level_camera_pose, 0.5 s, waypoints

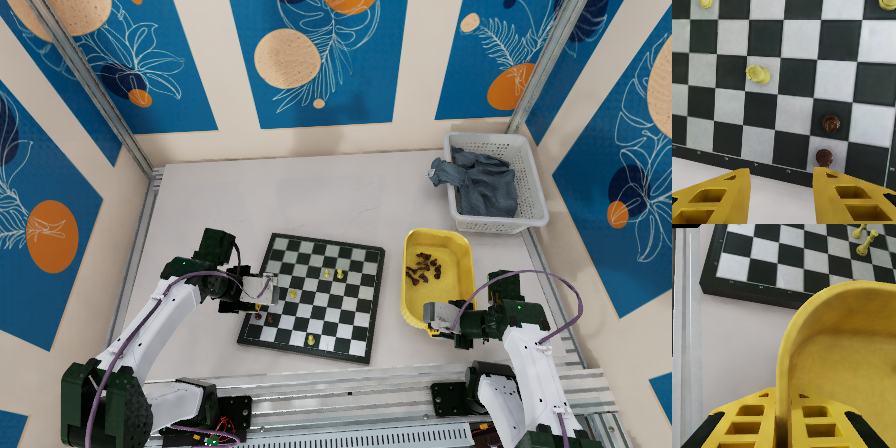R 197 851 291, -71 67 22, 10 -21 97, 5. L -202 838 360, 38 90 20, -7 25 -97, 30. Camera 954, -2 83 55, 100 2 0
R549713323429567522510479597005 L449709340538590520493525403030

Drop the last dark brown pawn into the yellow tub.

R549713323429567522510478597000 L448715336538591517494521402030
